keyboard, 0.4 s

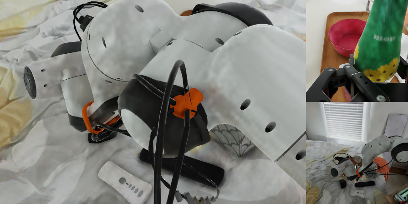R -157 781 735, 62 53 57, 67 1 -74, 64. Camera 862, -15 79 60, 98 18 0

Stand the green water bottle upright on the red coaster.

> f1 x39
